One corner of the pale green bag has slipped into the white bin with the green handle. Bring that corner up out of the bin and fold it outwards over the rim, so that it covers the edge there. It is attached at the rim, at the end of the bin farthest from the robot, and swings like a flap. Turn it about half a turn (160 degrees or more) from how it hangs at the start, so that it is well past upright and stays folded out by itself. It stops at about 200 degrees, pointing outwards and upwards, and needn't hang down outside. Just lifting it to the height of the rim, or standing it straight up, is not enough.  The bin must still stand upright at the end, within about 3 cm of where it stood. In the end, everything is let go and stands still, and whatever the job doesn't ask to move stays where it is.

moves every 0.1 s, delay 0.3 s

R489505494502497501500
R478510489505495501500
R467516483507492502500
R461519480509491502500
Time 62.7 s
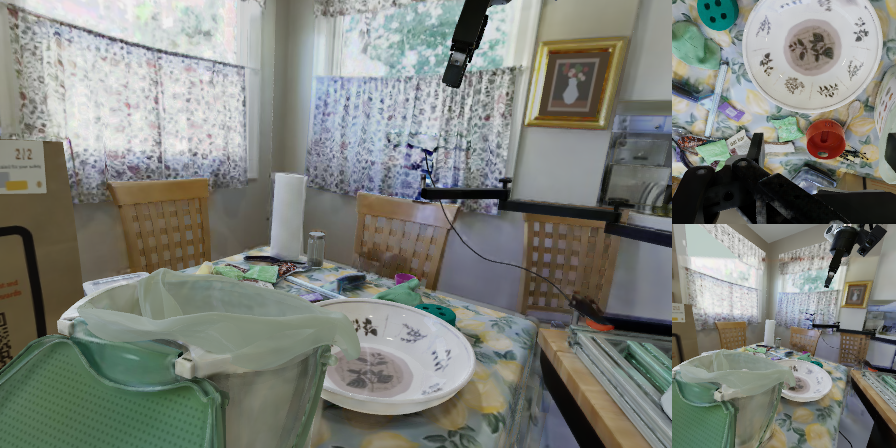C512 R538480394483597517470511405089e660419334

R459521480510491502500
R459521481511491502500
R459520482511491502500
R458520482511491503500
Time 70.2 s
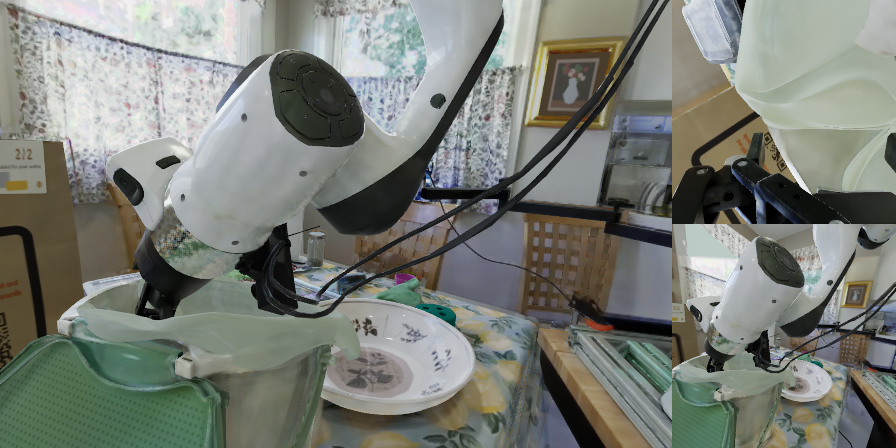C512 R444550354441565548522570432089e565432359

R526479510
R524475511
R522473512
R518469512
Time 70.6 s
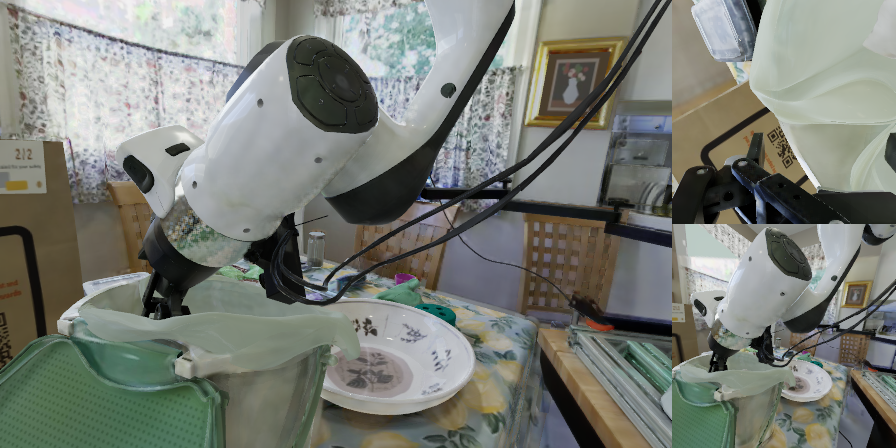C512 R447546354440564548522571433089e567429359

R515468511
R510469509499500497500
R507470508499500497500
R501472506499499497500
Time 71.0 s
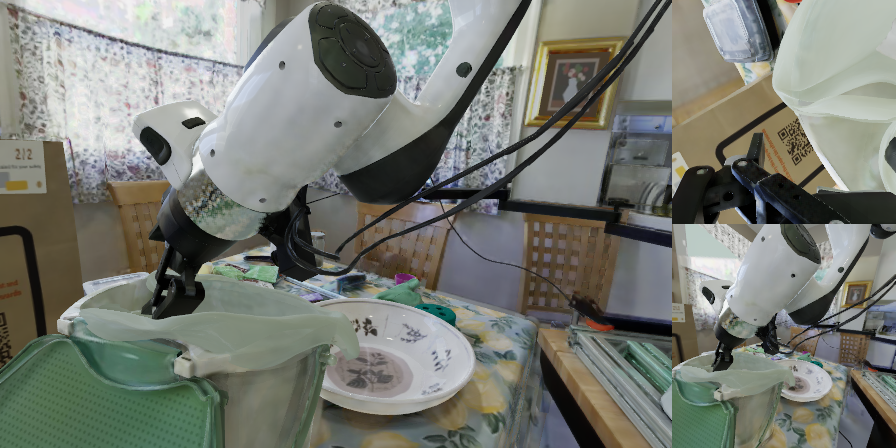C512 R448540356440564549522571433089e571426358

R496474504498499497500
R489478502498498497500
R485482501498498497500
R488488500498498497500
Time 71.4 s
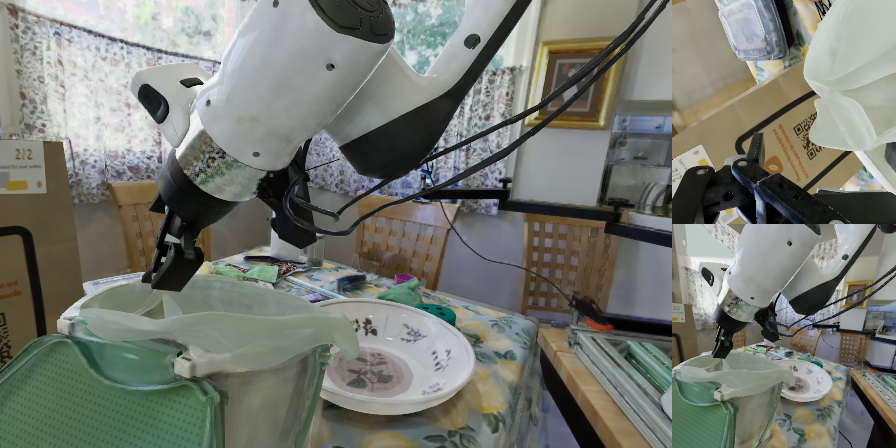C512 R447532358441564550521572433089e575423357

R488495498498498497500
R488501496497498497500
R487504495497499497500
R488505495497499497500
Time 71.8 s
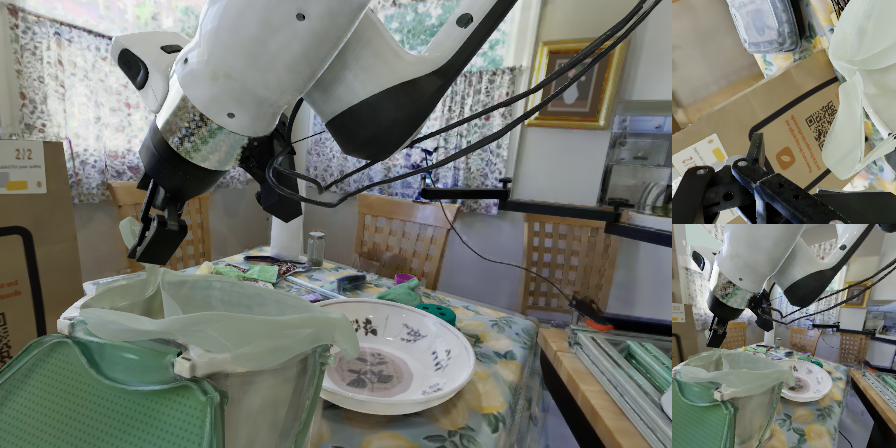C512 R443527359441563550521572434089e575423357

R489506495498499497500
R490506495498499497500
R490506496498499497500
R490506496499499497500
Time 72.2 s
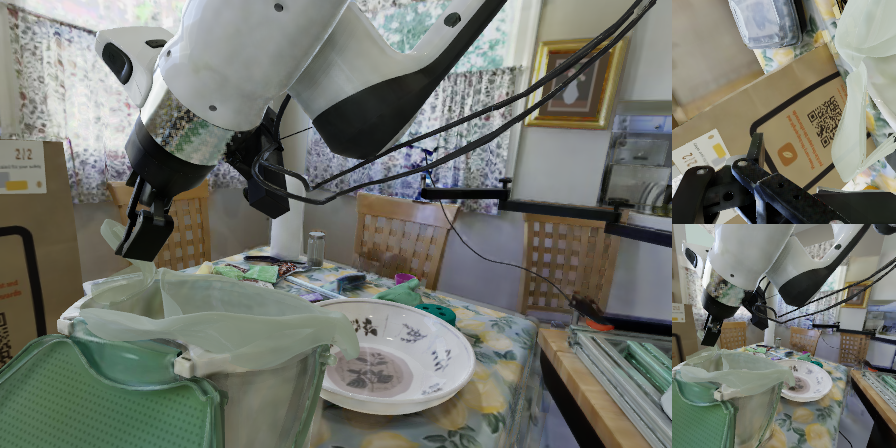C512 R440527359441564549521571433089e573424357

R493505497499499497500
R495504498
R498502499
hold
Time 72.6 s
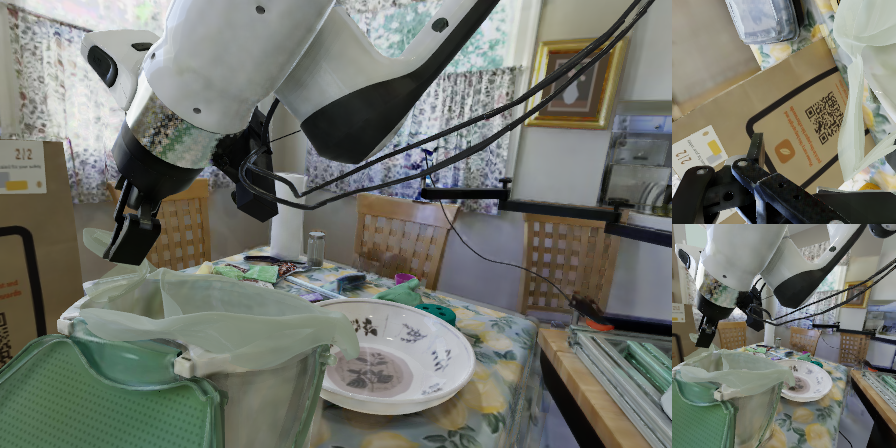C512 R437528358440564548522571433089e571426358

hold
R507495500
R514489500
R524477501
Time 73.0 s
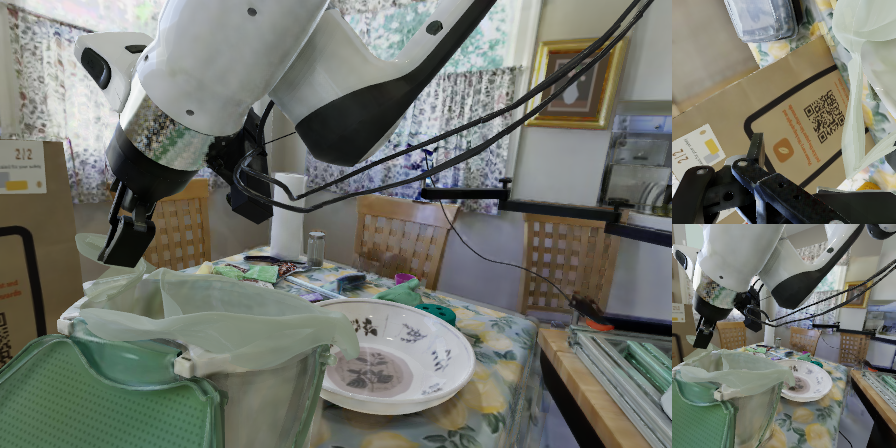C512 R437528358441565548522570433089e571426358

R533465502
R538462502
R540462503
R534474504
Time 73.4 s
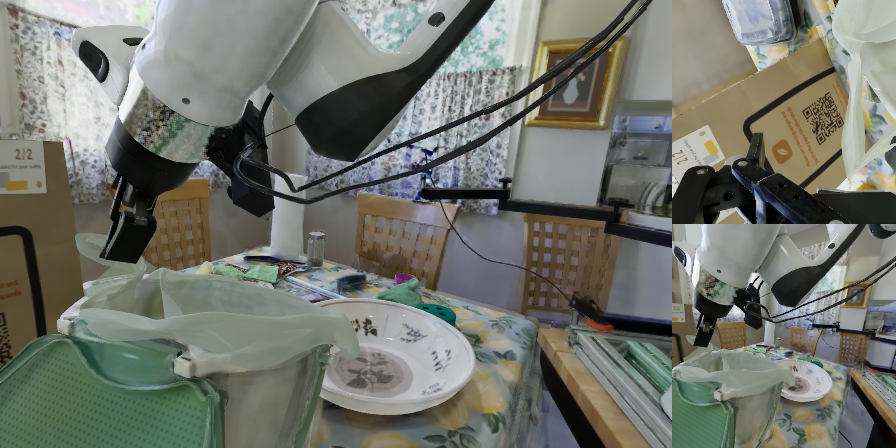C512 R438525357442566548523570432089e573424357

R527486504
R521495503
R516500502
R513500501
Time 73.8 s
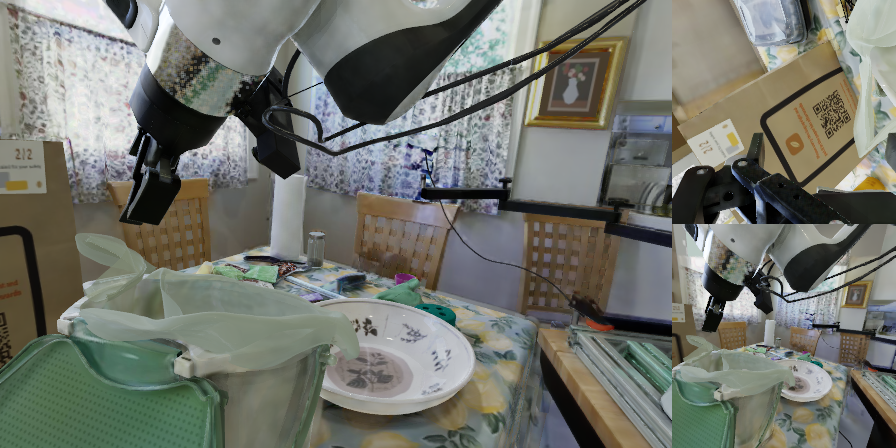C512 R444516358442565549522571433089e580419354

R512499501
R511497501
R508496501
R505497500
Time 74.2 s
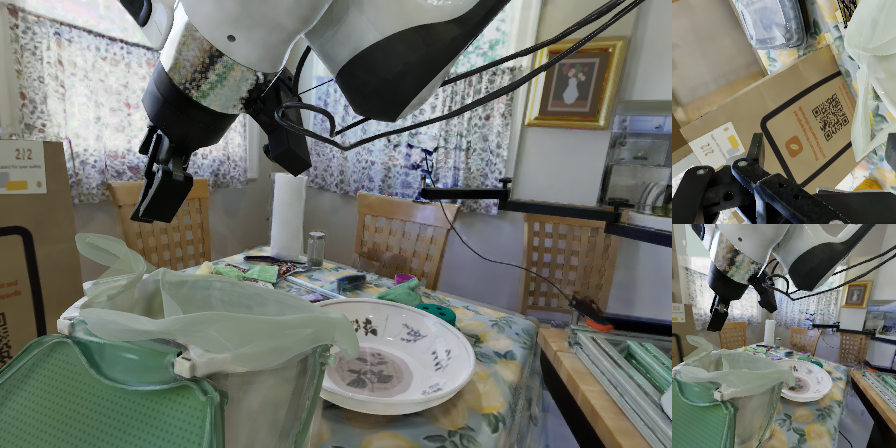C512 R446517358442566548523570432089e583418354

R502498499
hold
R498501500
R498502500
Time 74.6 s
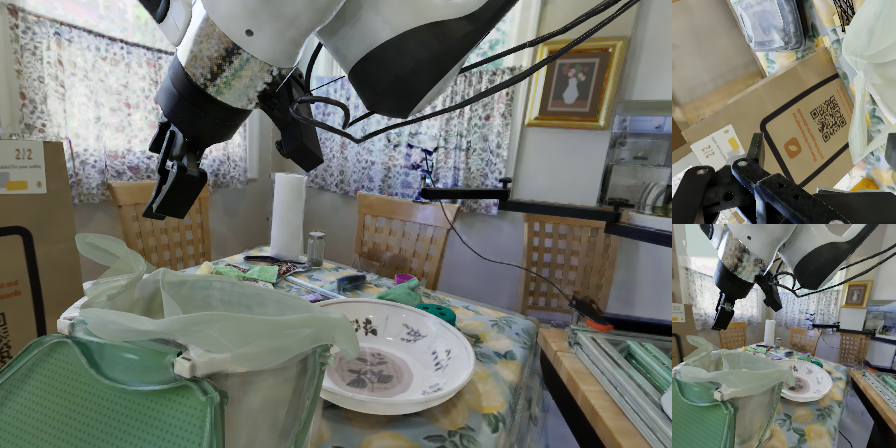C512 R449515358442566548524570433089e585417353

R498502501
R498502500
R497502500
R497502500
R497502500
R497502500
R497502500
R497501500
R497501500
R497500500
R497499500
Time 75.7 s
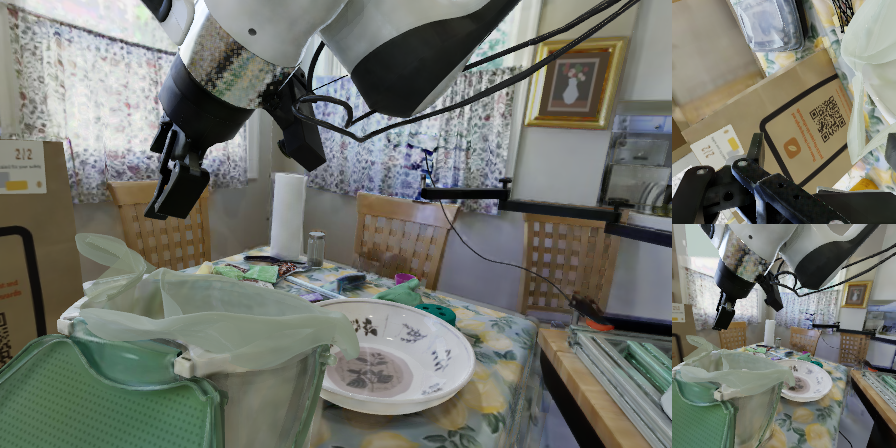C512 R449516358442566548524570432089e585416353

R498499500
hold
hold
hold
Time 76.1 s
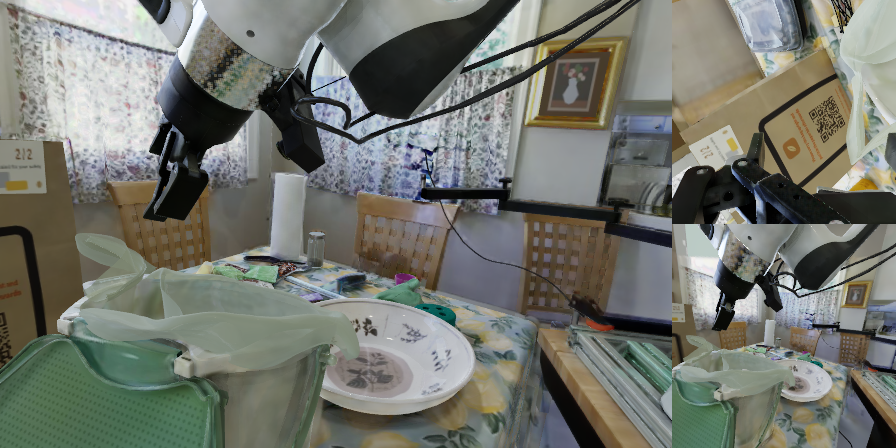C512 R448516358442566547524570432089e585417353

hold
hold
hold
hold
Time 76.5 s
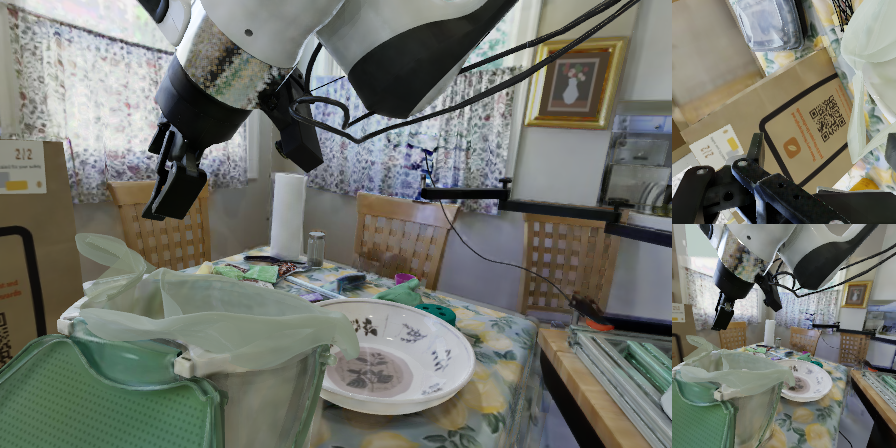C512 R448516358442566547524569432089e584417353

hold
hold
hold
hold
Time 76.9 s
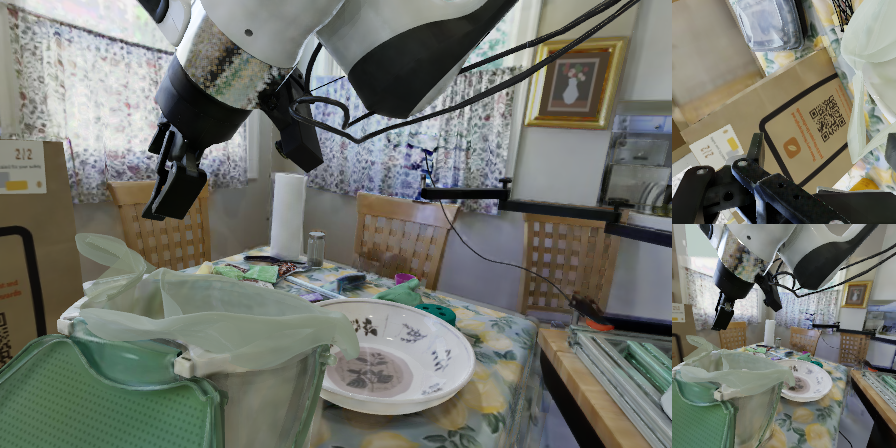C512 R448516358442566547524569432089e584417353

hold
hold
hold
hold
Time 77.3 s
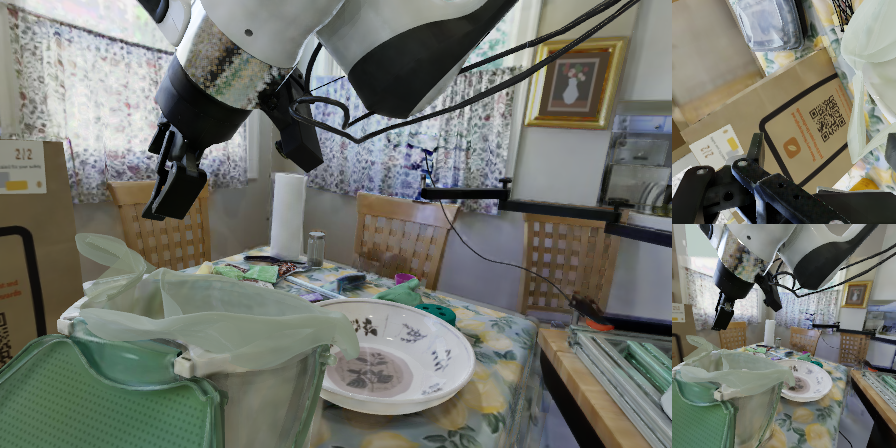C512 R448516358442566547524569432089e584417353

done
